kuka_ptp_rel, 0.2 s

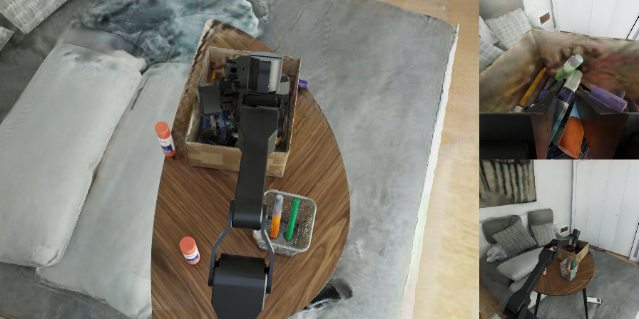R joints 3 152 133 -20 -21 -7, 678 100 63, 70 40 -59, 41 -90 -12, 24. Camera 152 0 811, 43 7 -90, 17 -98 0

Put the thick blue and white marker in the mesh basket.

PTP_REL {A1 0.00, A2 -0.02, A3 0.02, A4 0.12, A5 -0.49, A6 0.22}
GRIP(6.9)
